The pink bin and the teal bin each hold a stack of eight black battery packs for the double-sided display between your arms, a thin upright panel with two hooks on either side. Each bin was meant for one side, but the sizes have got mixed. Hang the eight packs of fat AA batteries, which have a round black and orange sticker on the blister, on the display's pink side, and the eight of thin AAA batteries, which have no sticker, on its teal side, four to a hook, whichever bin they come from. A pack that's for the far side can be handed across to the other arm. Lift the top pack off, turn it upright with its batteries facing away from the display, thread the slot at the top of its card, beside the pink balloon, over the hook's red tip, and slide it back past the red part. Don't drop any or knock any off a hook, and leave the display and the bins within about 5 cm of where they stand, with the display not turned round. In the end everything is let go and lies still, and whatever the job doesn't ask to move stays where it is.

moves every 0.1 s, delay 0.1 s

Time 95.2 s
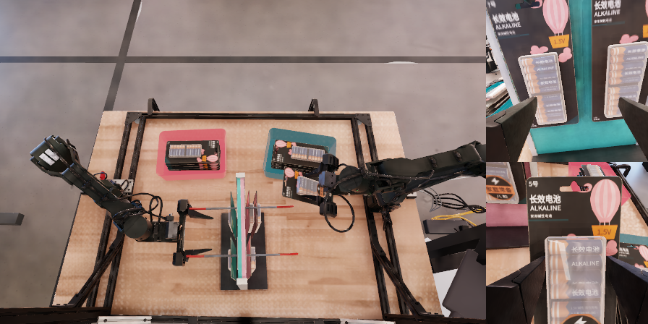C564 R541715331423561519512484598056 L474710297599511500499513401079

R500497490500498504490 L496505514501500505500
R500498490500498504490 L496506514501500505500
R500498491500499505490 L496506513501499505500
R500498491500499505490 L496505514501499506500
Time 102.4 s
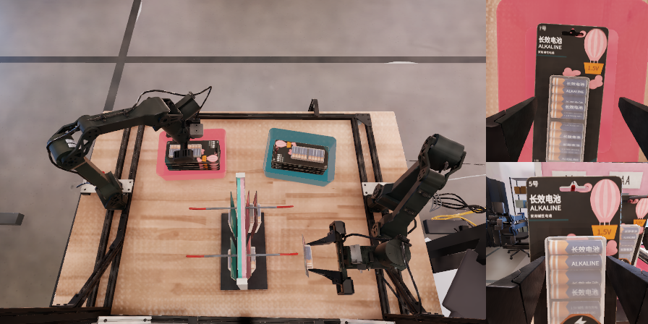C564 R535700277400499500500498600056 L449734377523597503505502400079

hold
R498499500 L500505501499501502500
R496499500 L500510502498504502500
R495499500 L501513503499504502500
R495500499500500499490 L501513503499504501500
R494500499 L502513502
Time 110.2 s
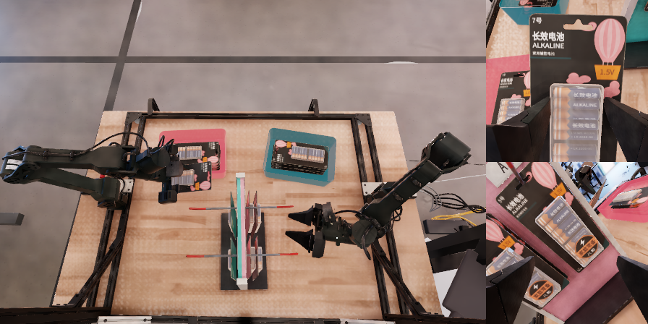C564 R525709301403512519522566572079 L451722343561577517502519402050

R506506513490504497500 L501496488501502495490
R506506513490504497500 L500496488501501495490
R506505513490503498500 L500496488501501494490
R506504513490504498500 L500496488500501494490
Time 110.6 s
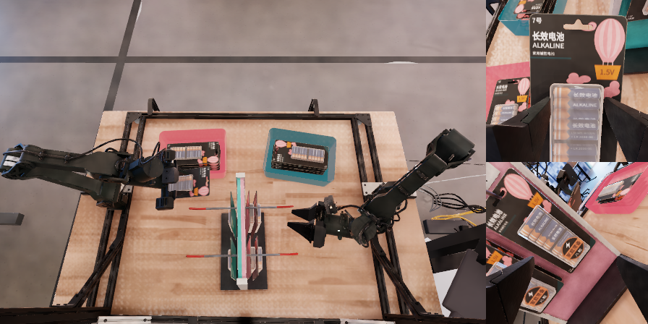C564 R527711306404517522527574562079 L451721339566573516501520402050

R506505513490504498500 L500496488500502494490
R505505513490504498500 L500496488500502495490
R505505513490504498500 L500496488500502495490
R506505513490505498500 L500496488500502494490
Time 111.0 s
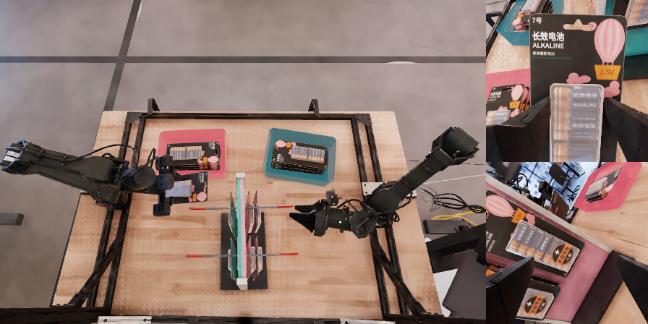C564 R530712311406523525533581548079 L451719333573567514501520402050

R506505512490505498500 L500496488500502494490
R506505512490505498500 L501496488500501494490
R506505512490505497500 L501496488500501494490
R506504513490505497500 L500496488500502494490
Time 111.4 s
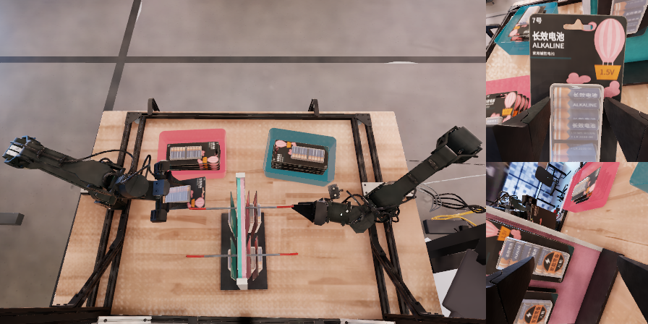C564 R532714316408528528537586536079 L451718329578562512500520402050

R506504512489505498500 L500495488499502494490
R506505513489505498500 L500495488499502494490
R506504512490506498500 L500496488499502494490
R506504512490506498500 L500496487500502495490
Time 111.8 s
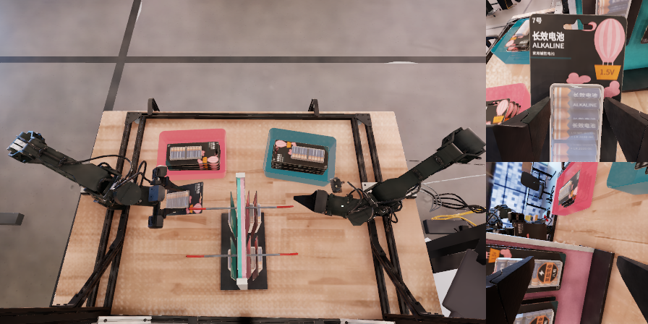C564 R535716322412537530543589518079 L451716323583554509499519402050

R506505512490506498500 L500495488499502495490
R506505512490506498500 L500495488499501494490
R506505512490507497500 L500496488499501494490
R506504513489507497500 L500496488499502494490
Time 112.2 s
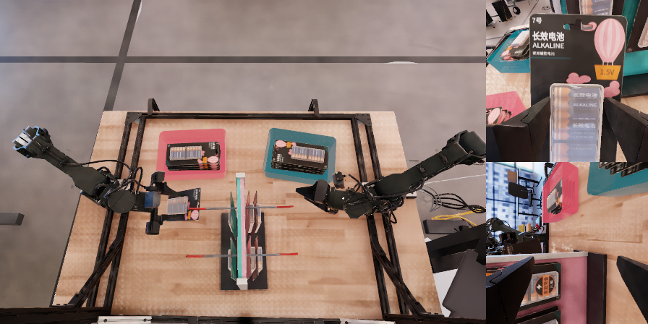C564 R538718326416543532546589501079 L450715318587548506497518402050

R506504513490507497500 L500496488499502495490
R506504512490507498500 L500496488499502495490
R506504512490508498500 L500496487500502495490
R506504512490508497500 L500496488499501495490
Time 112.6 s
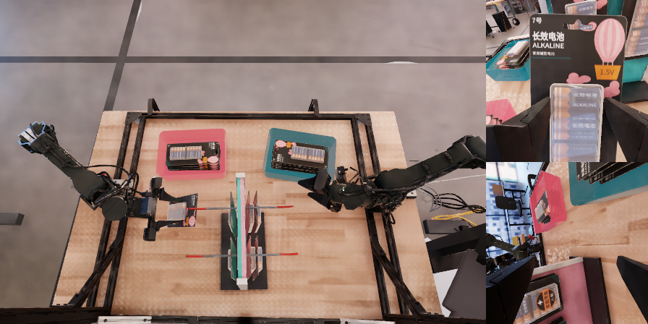C564 R541719331421551534549586484079 L450713313591542503496517402050

R506504512490508497500 L499496488499501495490
R507505512490508497500 L499496488499501494490
R506505512490508498500 L500496488499501495490
R506504511490508498500 L500495488499501495490
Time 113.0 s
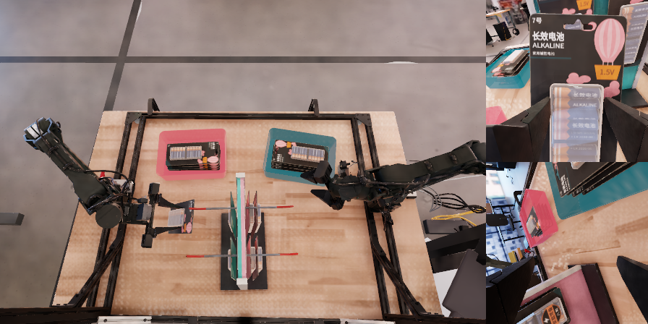C564 R544721336427559535549581466079 L450712308594535501495516401050

R506504512490509497500 L500495488498501495490
R507504512490509497500 L500496488498501495490
R507504512490510497500 L500495488499501495490
R506505512490510497500 L499495487499501495490
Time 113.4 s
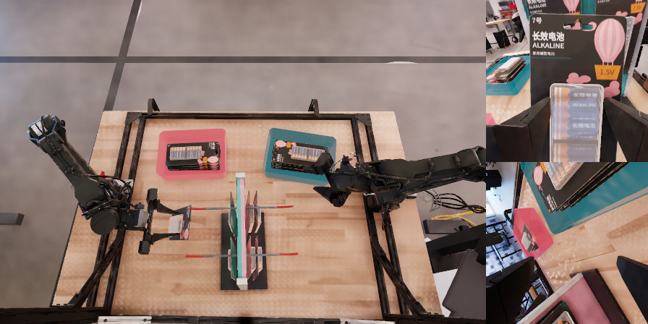C564 R546722341433565535546574451079 L450710303596529499495514401050

R506504512490509498500 L499496488499501496490
R506504512490509498500 L500496489499501496490
R507505511490509497500 L500495488499500495490
R506504511490510497500 L500496488499500495490
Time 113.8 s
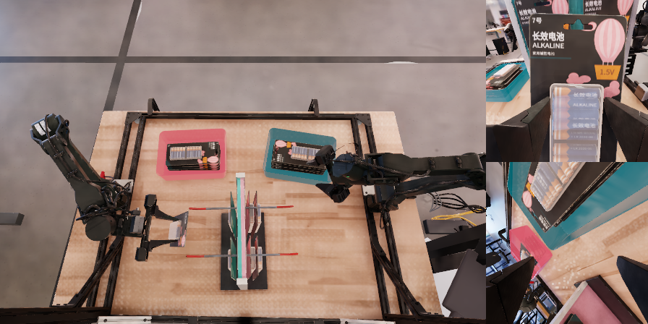C564 R549724346441573534541563434079 L450708298597523497494512401050

R506504512490511497500 L499496488499500496490
R506504512491511498500 L499496488499500496490
R507504512490510498500 L500495488499500496490
R507504512490510498500 L500494488498500496490
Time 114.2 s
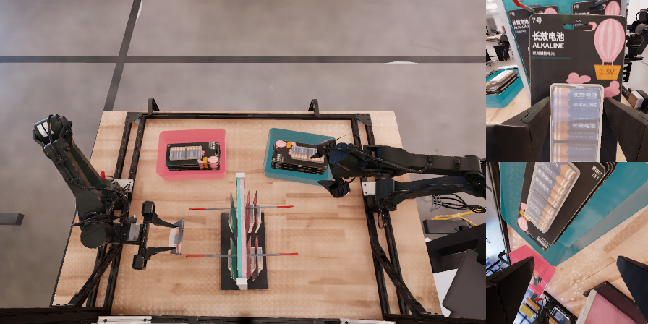C564 R552726351448579532531552420079 L449707293599517496494511401050

R507504512490511497500 L500495488498500496490
R506505512491511497500 L500495487498500496490
R506505512490511498500 L500495488499500496490
R506505511490510498500 L500494488499499496490
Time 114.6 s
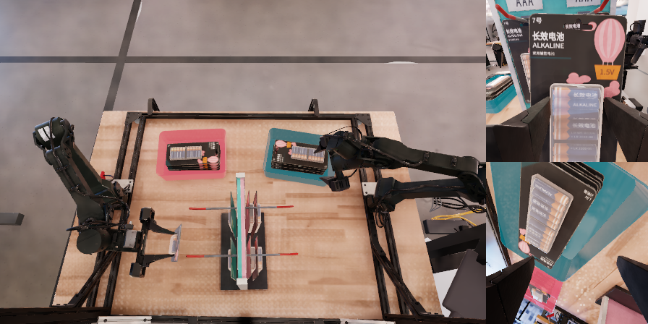C564 R556727356456585528520539410079 L449705288599511496495509401050

R506504512490510498500 L501494488498499496490
R503502507494506499500 L501496493498499498490
R504502507495506499500 L501497494499499498490
R504503508494507499500 L501497492499499498490
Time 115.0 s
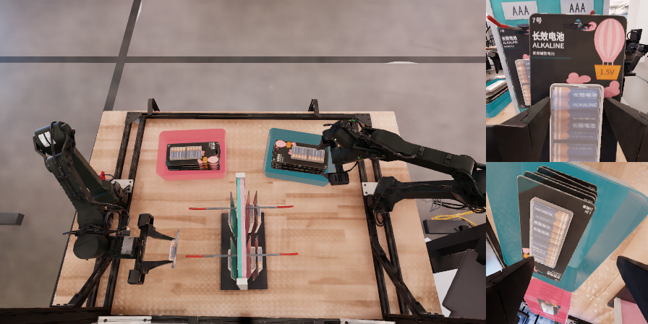C564 R558728359460589523510529405079 L449703284600507496496507400050

R504503508494508499500 L501497492498499497490
R503503507494506499500 L501497493498499498490
R503503507494506499500 L502497493498499498490
R504502507495506499500 L502497493499499498490
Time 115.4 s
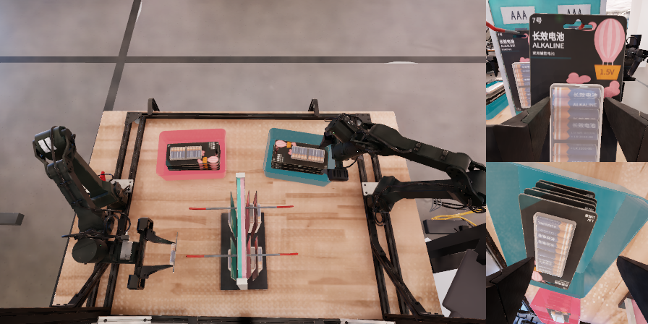C564 R560730363464591519500520402079 L450702281600504498498505400050

R502502505496505499500 L502497495
R502502505496504500500 L502497496499499498490
R502502505496504500500 L503498495498498498490
R502502505496504500500 L503497496498498498490
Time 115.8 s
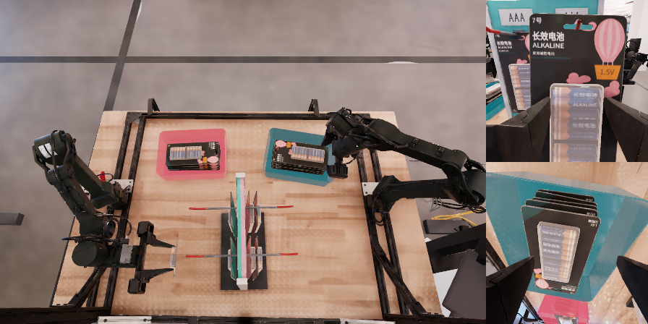C564 R561730365466593516494514401079 L450702279600501499499503400050

R502502504496504499500 L502497496
R502502505496504499500 L502498496499499499490
R501502504497503500500 L502499497
R501501504498503500500 L502500499
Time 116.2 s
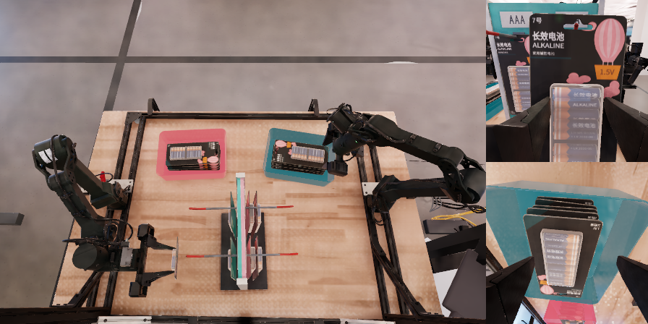C564 R562731366467594512488509401079 L451701278600500501501501400050

R502502504497503500500 L503499499
R502502504497504500500 L504499499
R502502505497504500500 L504499499
R501501505497503499500 L504500499
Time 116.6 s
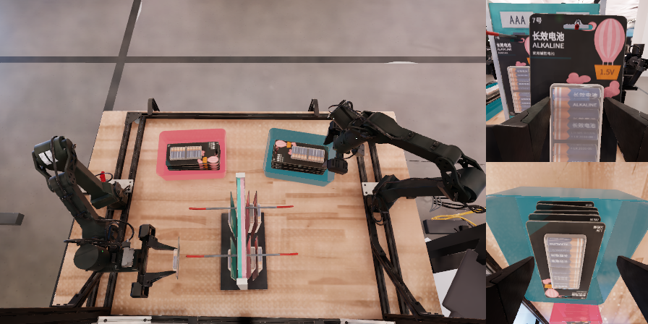C564 R563731367468594510484505401079 L452701278600499502502501400050

R502501505496504499500 L504499500
R502502504496504500500 L503499500
R501502503498502500500 L502500499
hold
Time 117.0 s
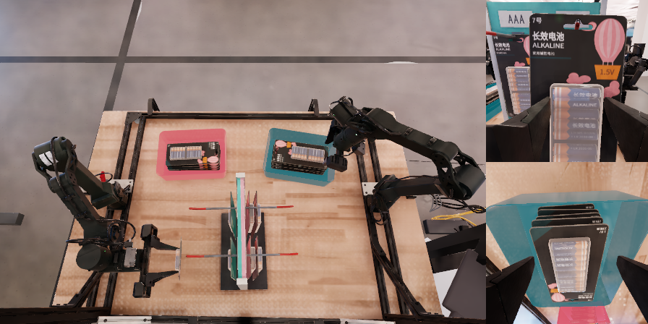C564 R564732369469595507479501402079 L454701278600499502502501400050

hold
hold
hold
R498506503500498501500 L502498500
R498511504500496502500 L505498500
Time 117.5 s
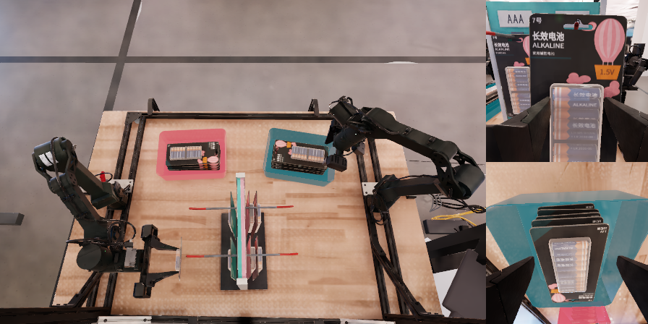C564 R564732369469595507479500402079 L454701278600499502502501400050

R497514503501496501500 L506498500
R496514502 L506499500
R496512501 L506500500
R497510501 L506500500
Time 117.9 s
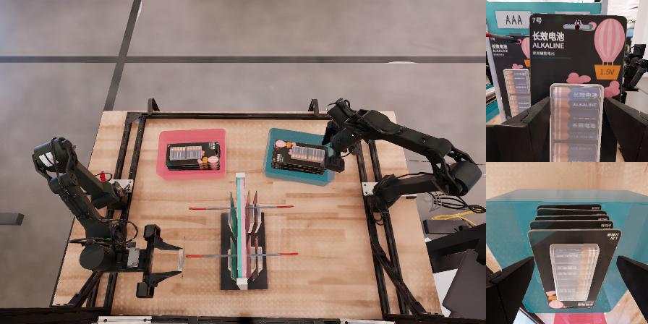C564 R563737370467594506483501401079 L456700278600499502502501400050

R498507500 L506501500
R498504500 L506501500
R499502500500499500460 L505502500
R500501500500500500460 L505501500
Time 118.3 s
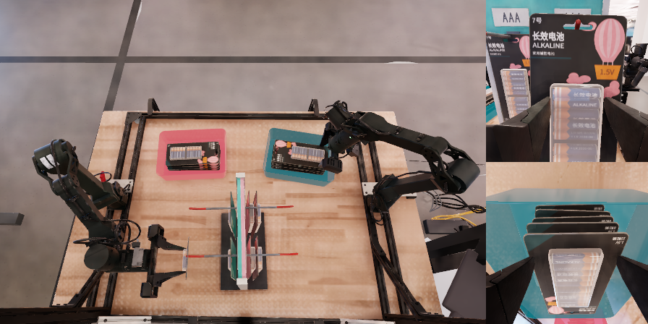C564 R562739370467594506483501401079 L458701278600500502502501400050

R500501500499500500460 L506502501
R500501500500500500460 L506502500
R500500500500500500460 L506502500
R501501500500500500460 L507502500
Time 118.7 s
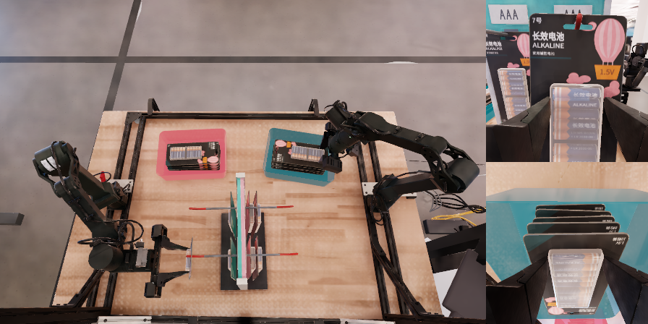C564 R562740371467594506483501401050 L461702278600500502502501400050

L510501500499500498490
L513501500499500497490
R500498499 L514501501500500496490
R500495499 L513501500501500496490
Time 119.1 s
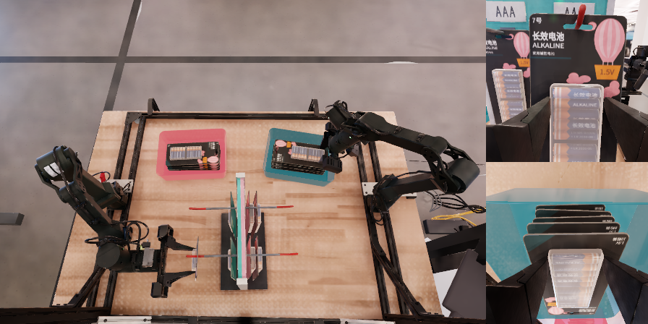C564 R562740371467594506483501401050 L464702278600497502502500400050

R500490500 L513500500500500496490
R499486501 L514500500500500496490
R499484502 L514500501500500496490
R499484501 L513501501500500496490
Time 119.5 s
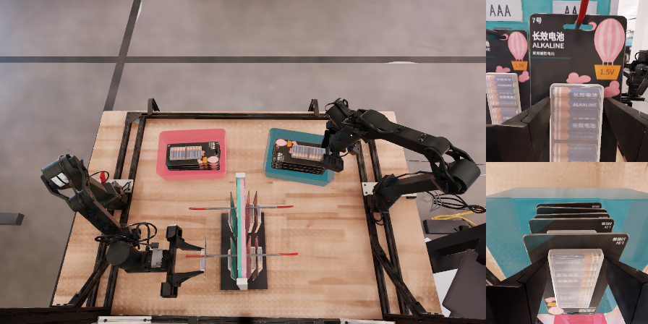C564 R562736370467594506483500401050 L470702278600491502502500400050

R500489501 L508501500
R500491501 L508500500500500498490
R500490501 L509500500501500497490
R499489501 L509501500
